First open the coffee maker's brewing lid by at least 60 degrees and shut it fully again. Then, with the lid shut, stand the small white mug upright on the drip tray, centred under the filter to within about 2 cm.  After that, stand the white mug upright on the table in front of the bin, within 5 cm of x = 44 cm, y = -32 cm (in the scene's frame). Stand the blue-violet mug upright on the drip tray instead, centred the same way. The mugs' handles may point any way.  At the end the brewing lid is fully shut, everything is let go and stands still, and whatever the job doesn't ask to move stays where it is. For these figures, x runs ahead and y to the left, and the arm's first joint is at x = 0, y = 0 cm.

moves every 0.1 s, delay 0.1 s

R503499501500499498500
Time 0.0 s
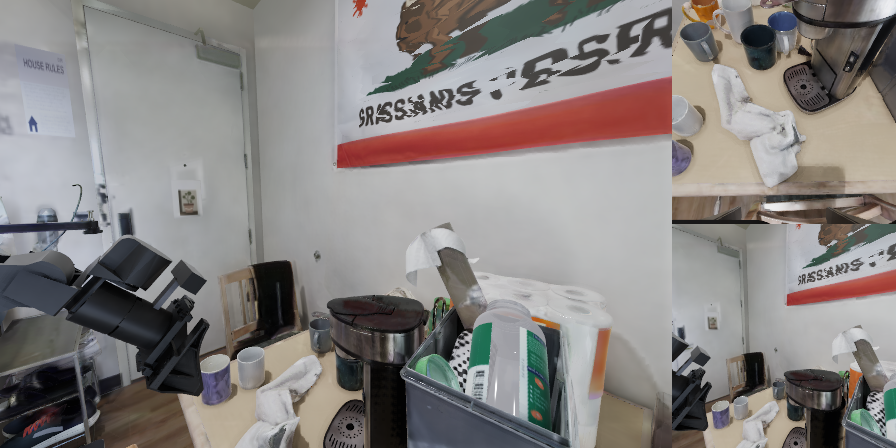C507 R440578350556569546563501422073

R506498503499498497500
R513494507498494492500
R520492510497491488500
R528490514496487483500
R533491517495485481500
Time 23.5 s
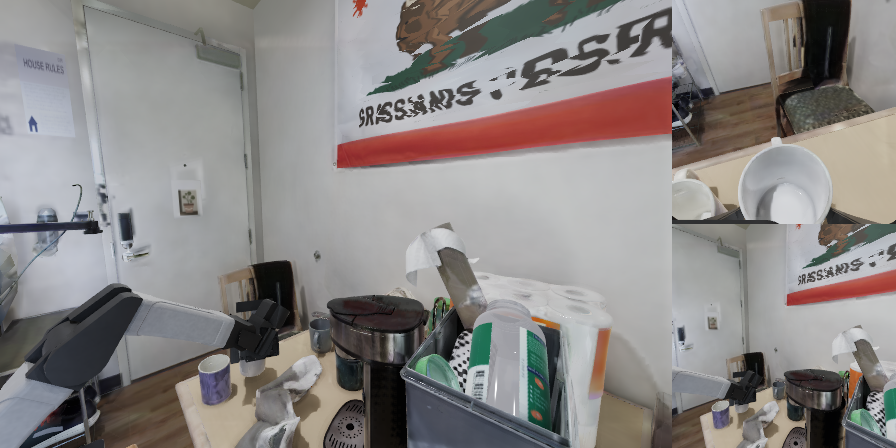C507 R437615426463539584592505538069

R511430503507506493490
R510435502505507495490
R511440502504507496490
R510447501503506496490
R508452500503506496490
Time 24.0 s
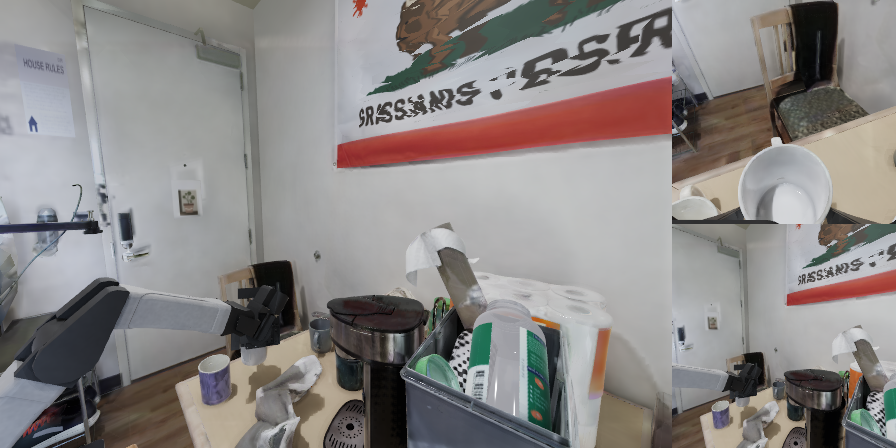C507 R439608427467540585594507533069

R507455500504504495490
R507455500505503494490
R507454501506503494490
R507452502507502493490
R508452503508502493490
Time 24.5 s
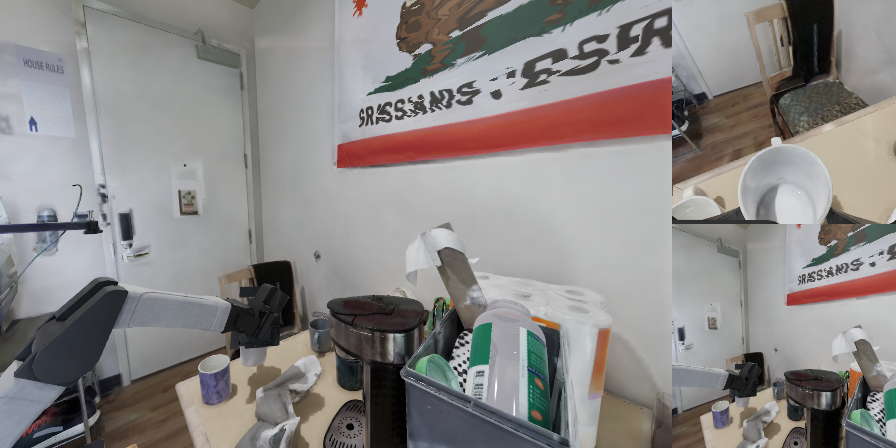C507 R439608426468543585595511530069

R508452503508502492490
R507453503508502492490
R506460503507501493490
R504473503505501495490
R502491502
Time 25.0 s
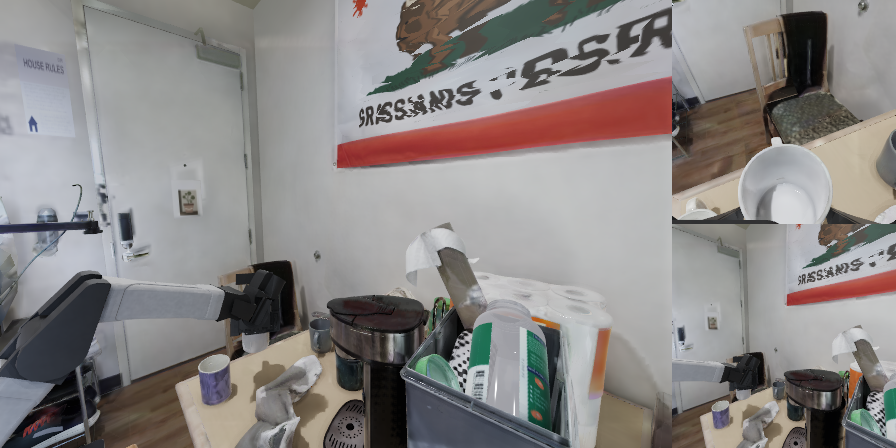C507 R440596427472539588596503530069

R500508500
R501515500498500502490
R501515500
R500515500
R499514500
R499514500
R499514500
R499514500
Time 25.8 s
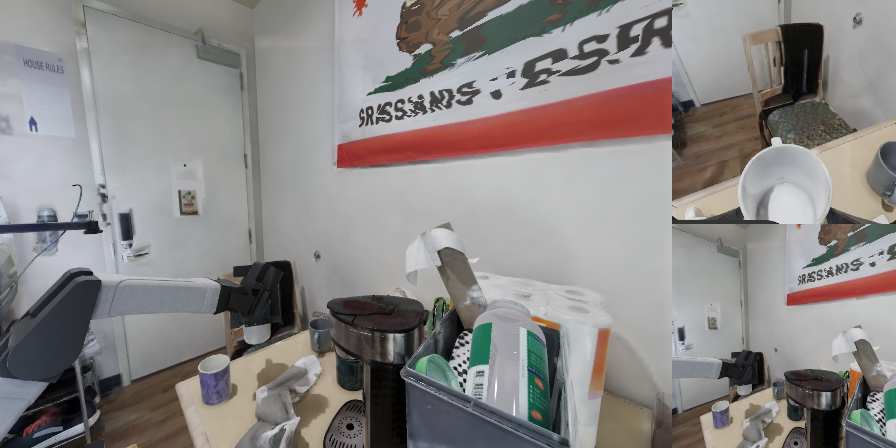C507 R441593427473538589596500529069

R499512500
R499508500
R499503500
R498499500
R499497500
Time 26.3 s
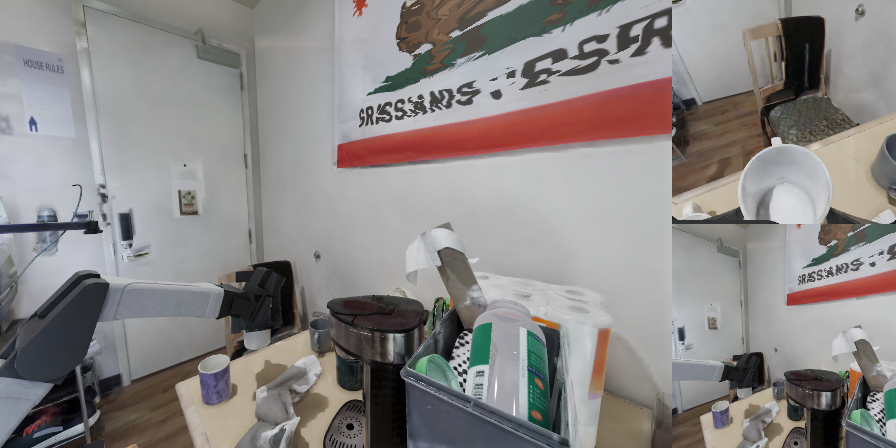C507 R441597427472539588596503529069

R499497500
R499497500
R499497500
R499497500
R499497500
R499496500
R499497500
R500497499500501500490
R502497498500503500490
R505497495500507500490
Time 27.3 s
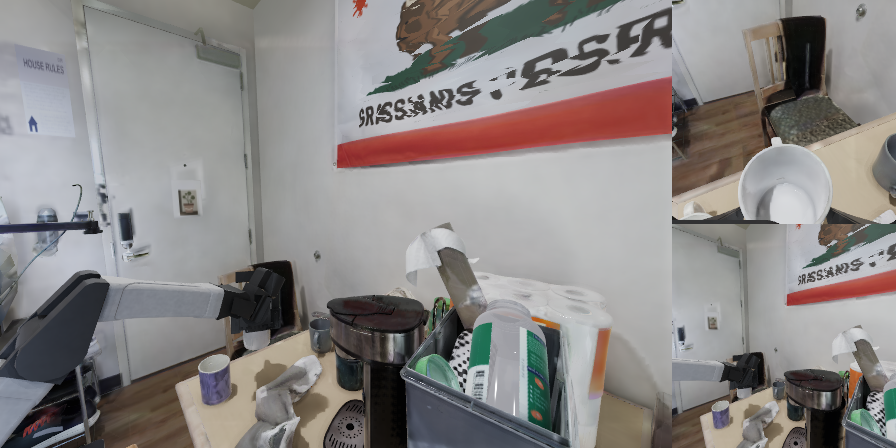C507 R440597427472539588596503529069

R509495492500511499490
R515490488501518498490
R522478486502523495490
R530467485504528493490
R536461486506531491490
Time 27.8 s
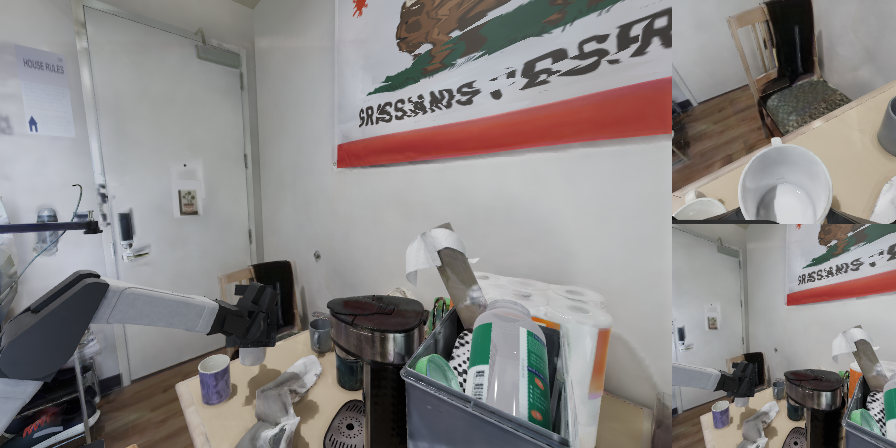C507 R439605422480543588598510517069

R540463485506533491490
R541469483505534492490
R541474482503535493490
R541477479503535494490
R542477478503536494490
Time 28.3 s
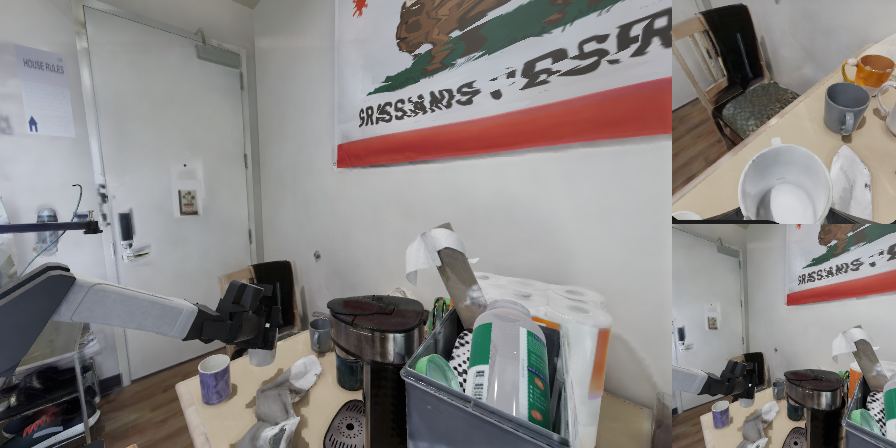C507 R447602417510543589599506485069

R542476477503536493490
R543475477504536493490
R544476477504536493490
R545477476504535493490
R546480475504535493490
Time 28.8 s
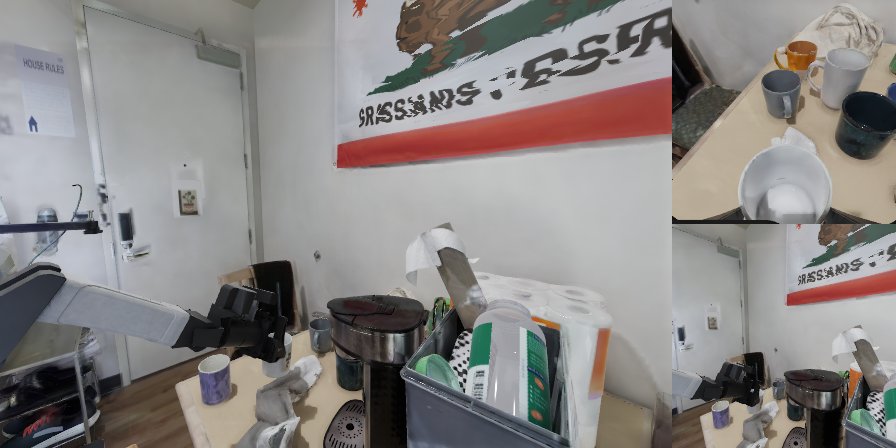C507 R458604410541546579588504452069

R550485474503536493490
R554492472503536493490
R545494477502529494490
R548501477502527495490
R550507478501527496490
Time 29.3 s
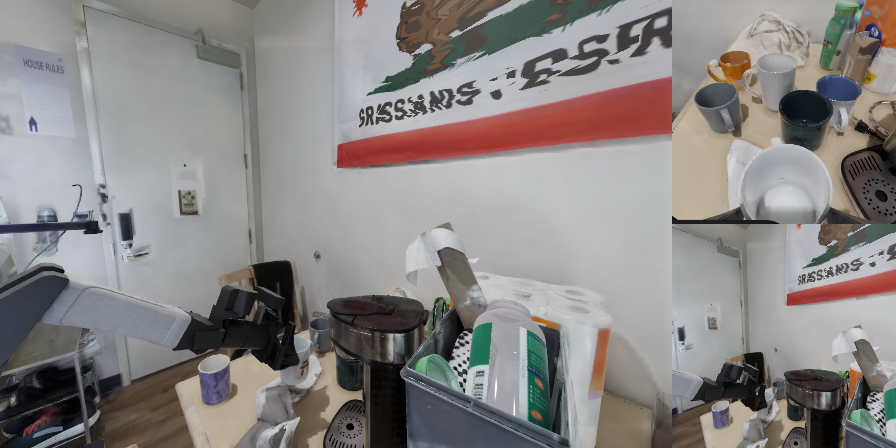C507 R470605402566544561567502426069

R544502483502522495490
R545502480502519494490
R545501478502516494490
R542498481503514493490
R543503478502512494490
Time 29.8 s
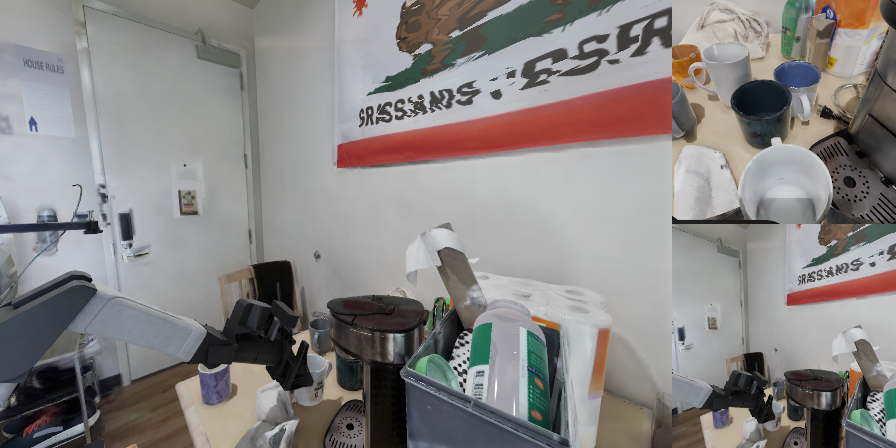C507 R481613396574545549555501417069

R543506477502509494490
R536501483502507494490
R535500484502505494490
R533497487502503494490
R526493495502502494490
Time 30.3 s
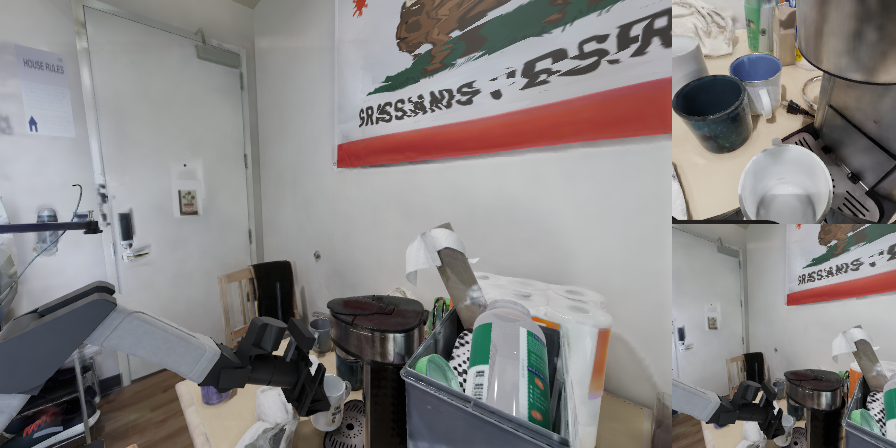C507 R490619388578545544549501413069

R527492494501502494490
R527492493501501494490
R528493492500501494490
R524492493500502494490
R523494493499502495490
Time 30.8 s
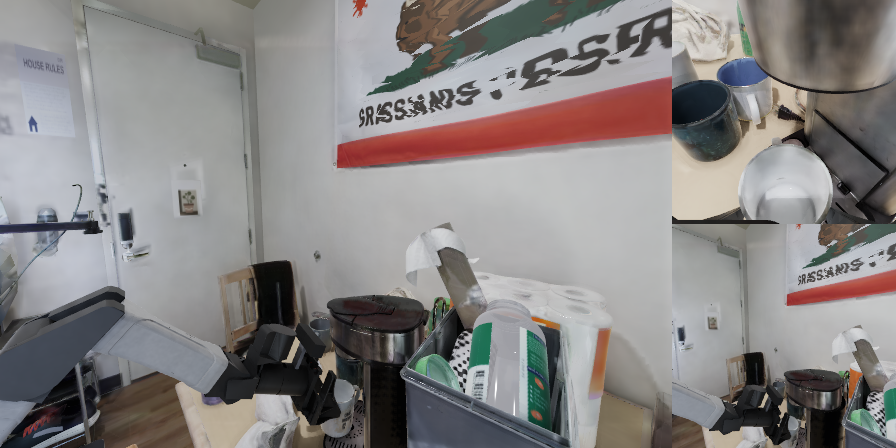C507 R496620384578543545549503413069

R520495495499502495490
R520496496499502495490
R520497494499502496490
R518497494499502496490
R517500494499502496490
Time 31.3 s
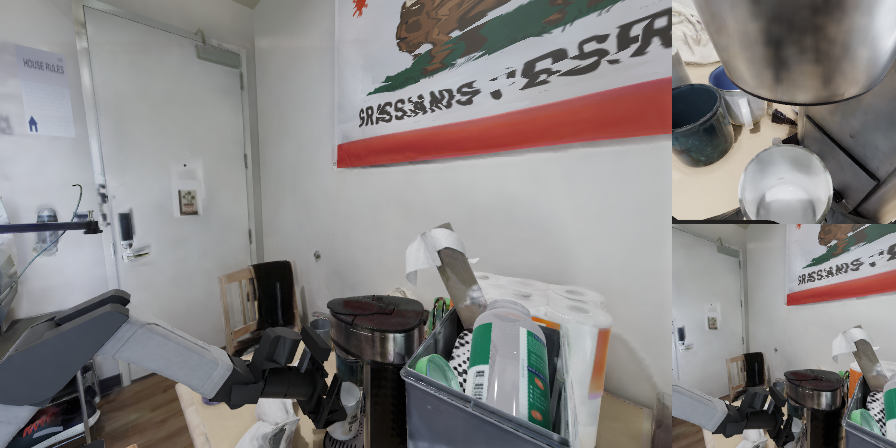C507 R498620384578542546549503413069

R516502495499502496490
R515503495498503496490
R513503496498503497490
R512502495497503497490
R511502495497503498490
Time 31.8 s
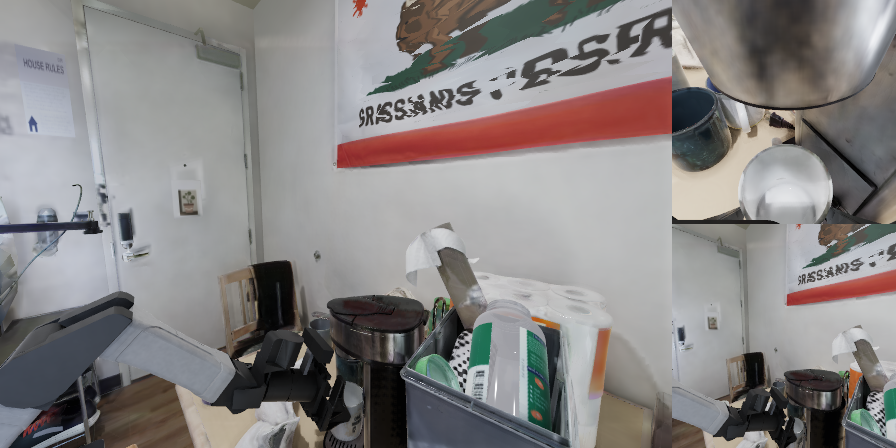C507 R500620383579540547550503413069

R511502495497503498490
R511502495497503498490
R509502494497503498490
R506502494498502499490
R504501494498503499490
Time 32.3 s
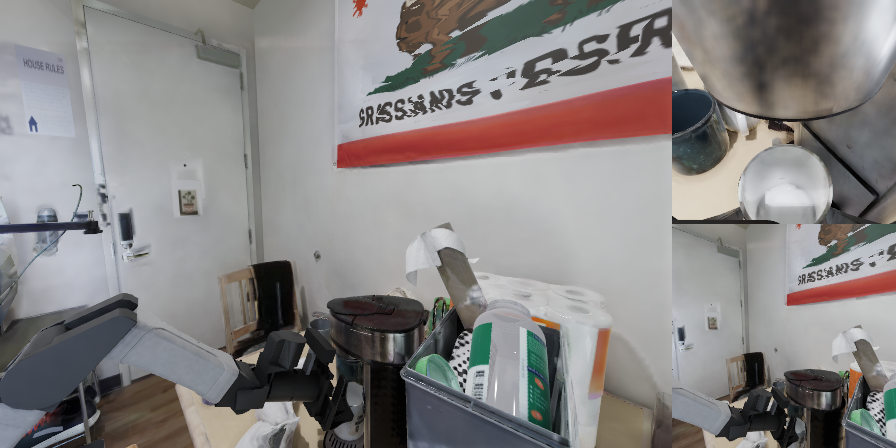C507 R502621384579540547550502413069

R503501495
R502501496
R501501497
R500502498
hold
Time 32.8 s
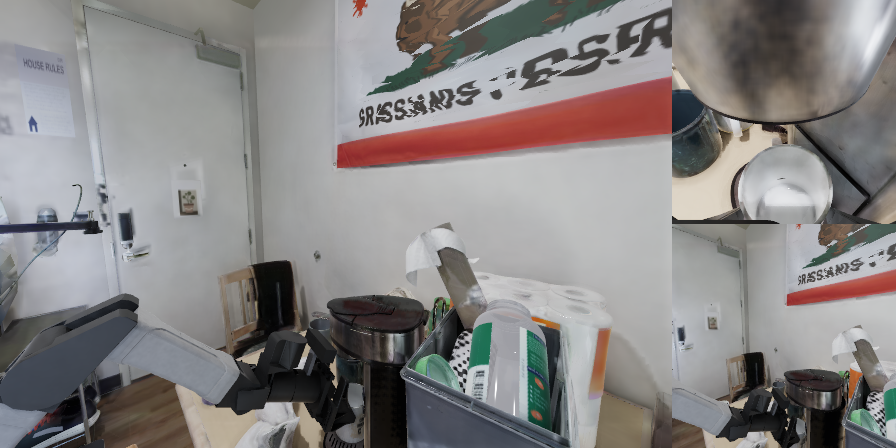C507 R503621383581539544548500412069

hold
hold
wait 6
R499502500500499501514
R499501500500499501507
R499501500500500501506
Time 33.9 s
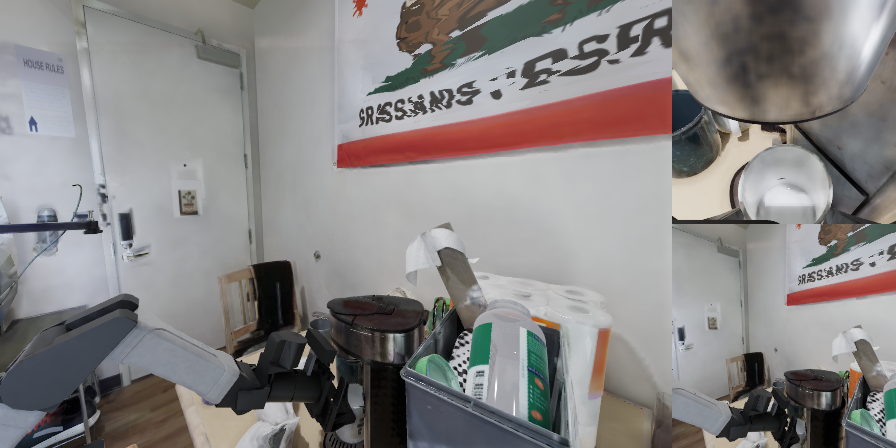C507 R503621382581539544548500412070

hold
R498501502
R498501502
R498501502
R497503501499499502500
R496505500499499503500
R494508499498499504500
R493511498497499505500
R491514497496499506500
R491514497496499506500
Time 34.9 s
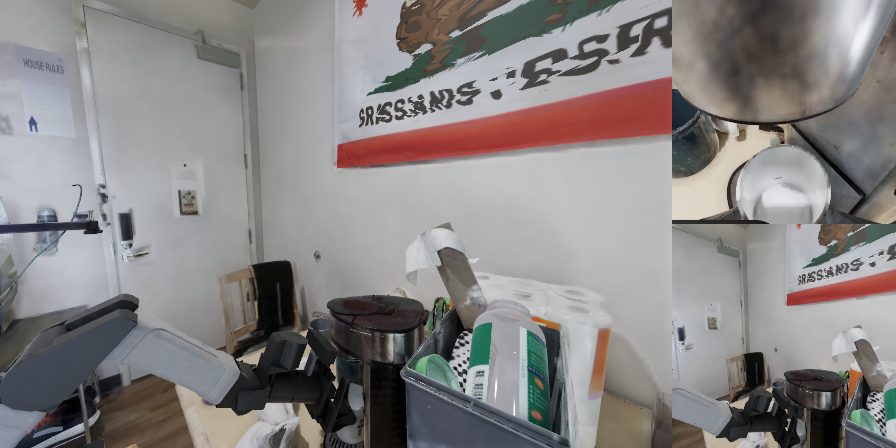C507 R503621382581541543547500412073

R491514497496499506500
R491513497496499506500
R492511498497499505500
R493509499498499504500
R495507499498499503500
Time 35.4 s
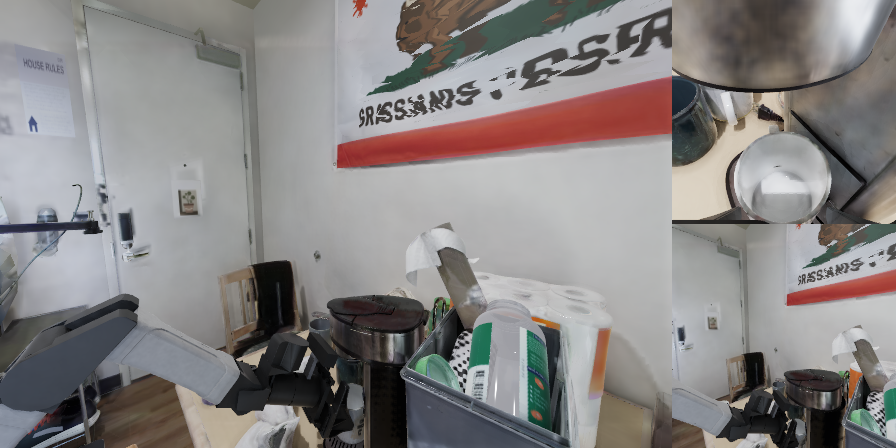C507 R502623381579544542547499412073

R495507499498499503500
R495507500498499503500
R495507500499499503500
R496506500
R497504500
R497503500
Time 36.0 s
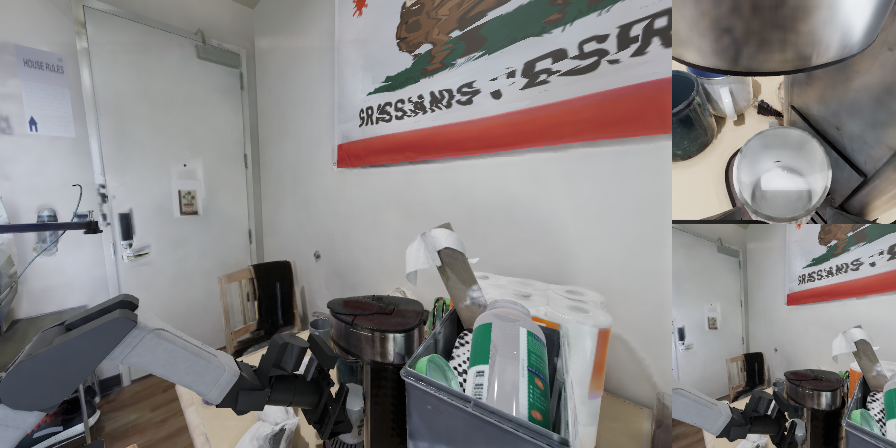C507 R501624380578546542547499412073

R498502501
R498502501
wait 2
R500499501
R501497502501500499500
R504492504503500496500
R508487506505500494500
R509485507505500493500
R510484507506500492500
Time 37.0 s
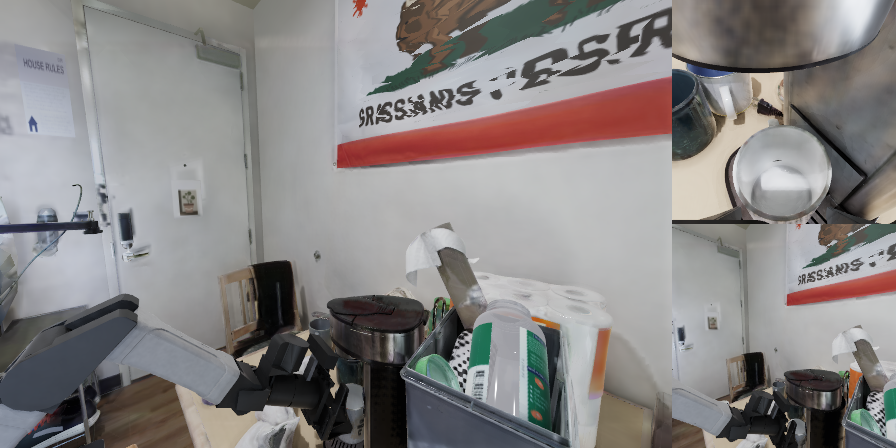C507 R501624380579546542547499412073

R508487506505500494500
R507490505504500495500
R505493504503500496500
R504493504503500496500
R504493504503500497500
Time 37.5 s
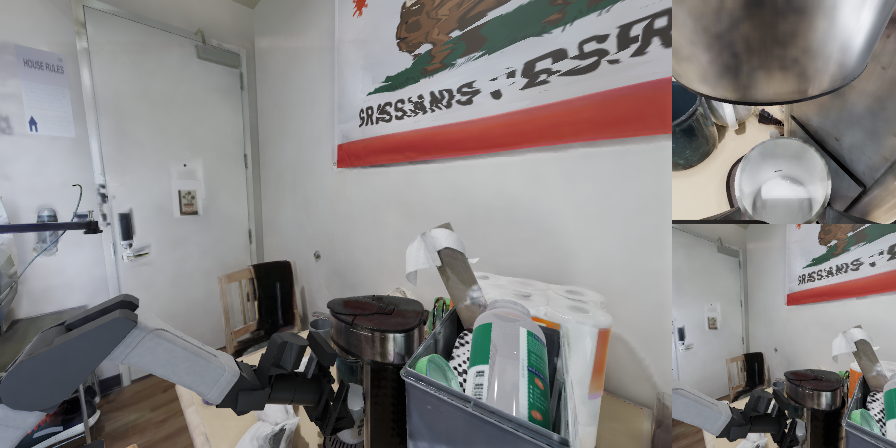C507 R502622381580542543547499412073

R504493503503500497500
R503495503502500497500
R502496503
R501498501
hold
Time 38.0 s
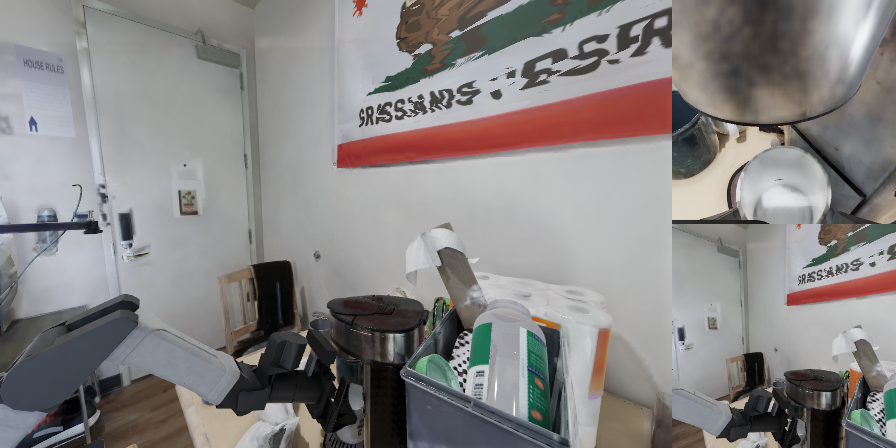C507 R503621382581539544547500412073

hold
hold
R499501500500500500460
R499501500500500501460
R499501499500500501460
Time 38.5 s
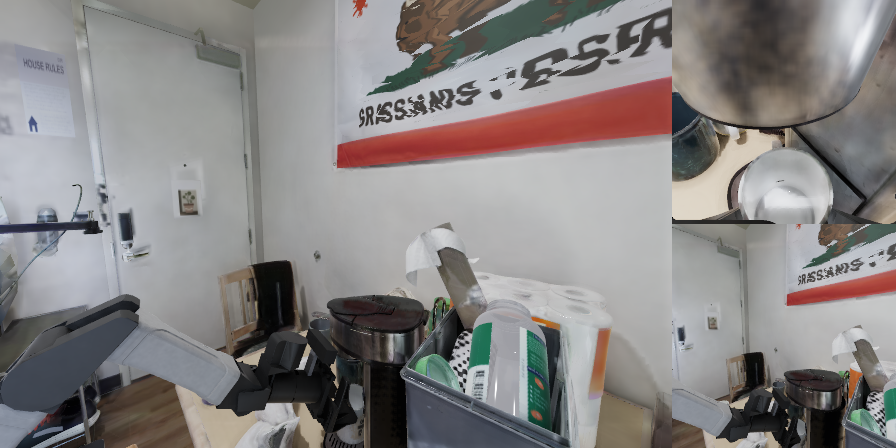C507 R504620382581538544547500412070

R499501499500500501460
R499502499500500501460
R499498500
R498495499
R497487499
R496479498
R495471496
R493462495
R487455490
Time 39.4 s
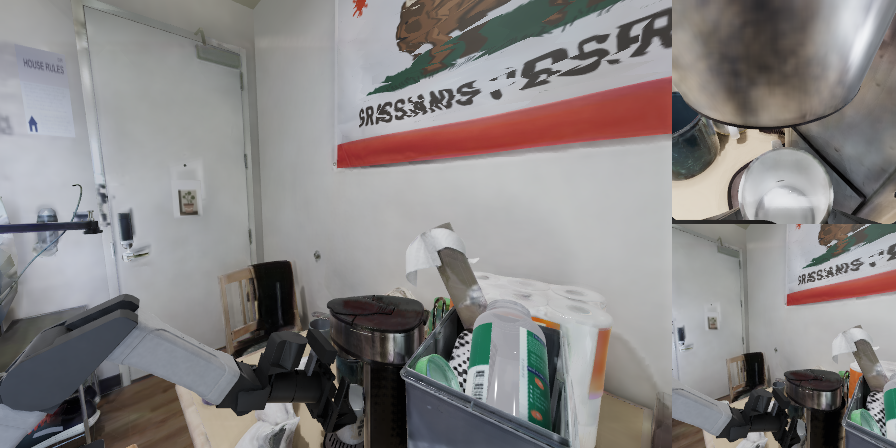C507 R503620382581539544547500412070

R483448486
R482443484502499497490
R484439484504500494490
R491441488505500493490
R495447490505500492490
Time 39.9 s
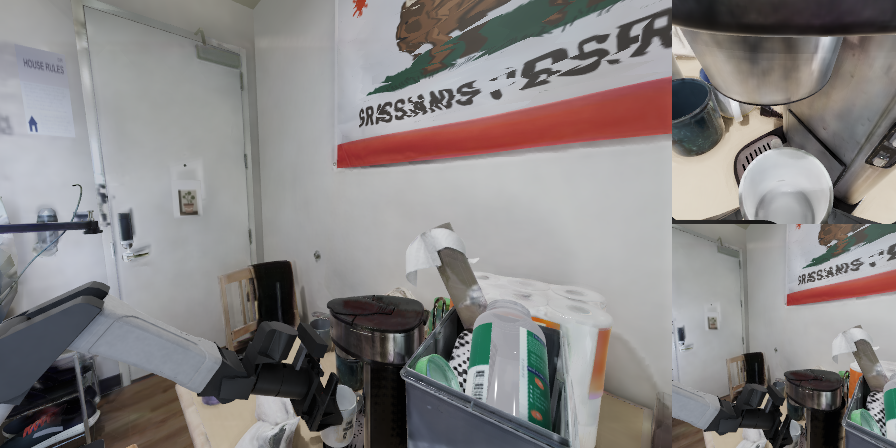C507 R495614376578546542548499412070

R500455494505500493490
R502461496504500493490
R503463497504500493490
R503462498504500493490
R503462498504500493490
R504461498504500493490
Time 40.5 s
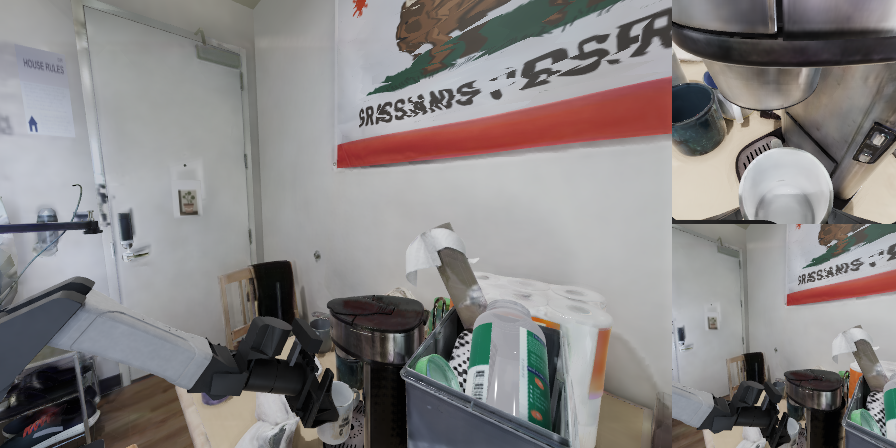C507 R494613375578545542548500412070

R504463498504500493490
R504468499504500494490
R503480500502500496490
R502493501
R501502502
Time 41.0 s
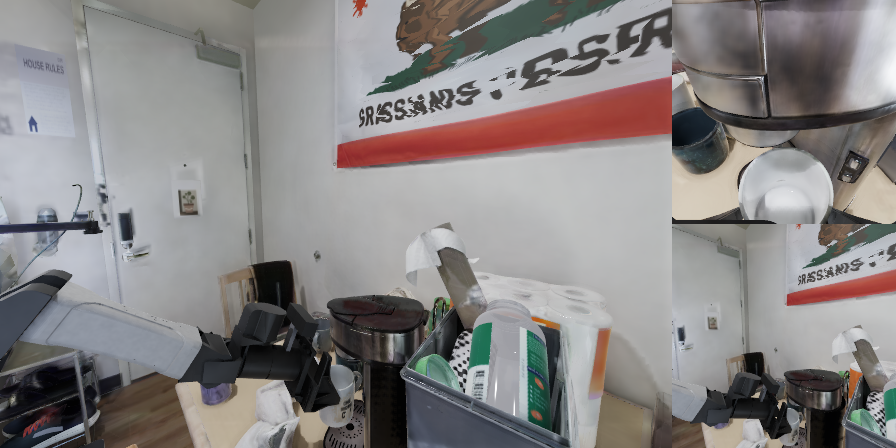C507 R495602374581539543547501412070

R501503502
R501503502
R501503502
R501503502
R501503502
R501503502
R501503502
R501503502
R501503502
R500502497
R498501492
R494499480500503500490
R489496467500505500490
R487494454500507500490
R489484448501508498490
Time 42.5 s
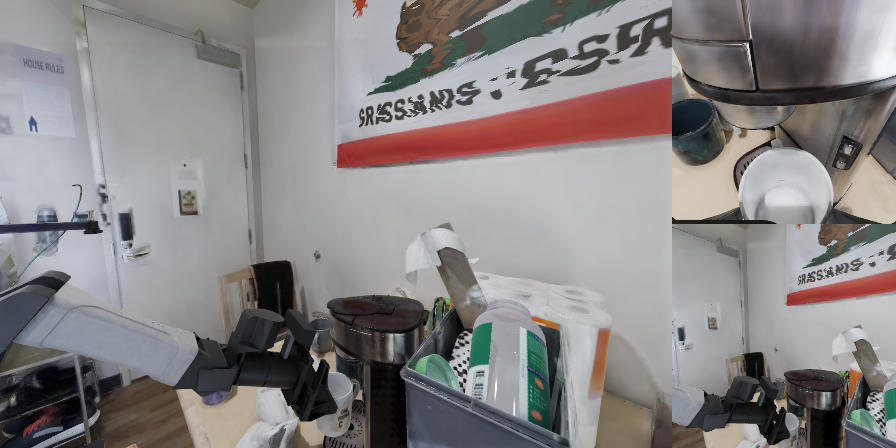C507 R493606370581542542546500411070

R493475449503509496490
R496476451503508495490
R498482453503508495490
R499490453502507496490
R498493465501505497490
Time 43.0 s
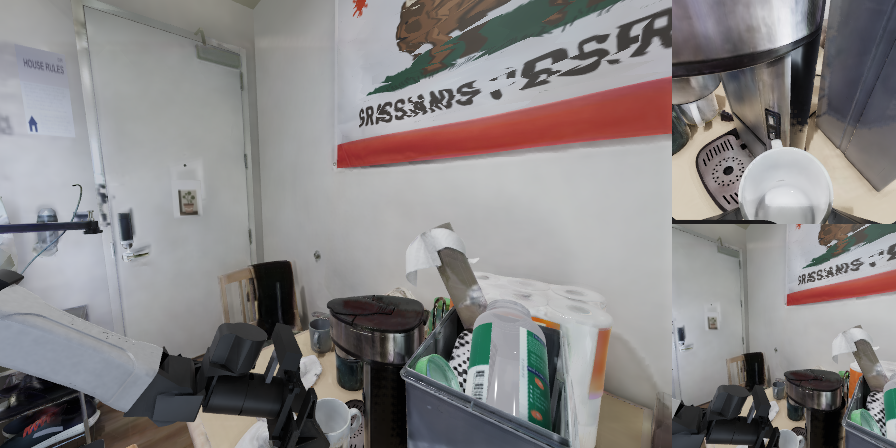C507 R491604351585541532536500407070

R500496466501505498490
R503496466502504497490
R506497460502505496490
R504496466502505496490
R506497466501505496490
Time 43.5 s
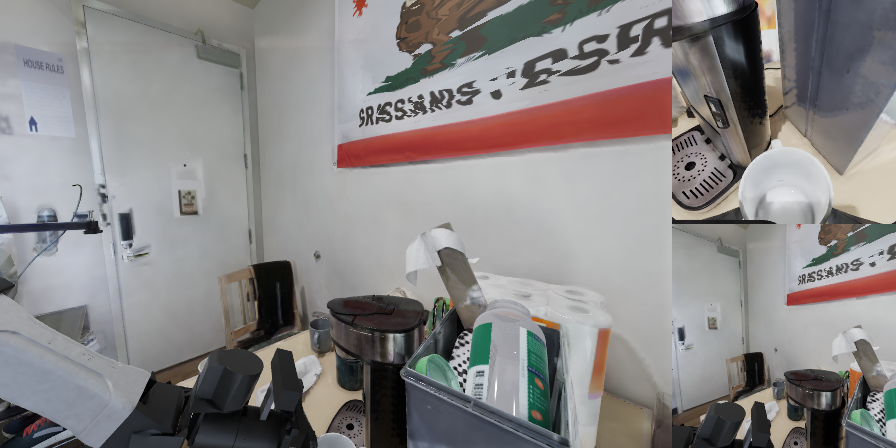C507 R494608334588542524526500404070

R507500468501504496490
R509504464501504497490
R506506470501504498490
R506513467500505500490
R506521468500504501490
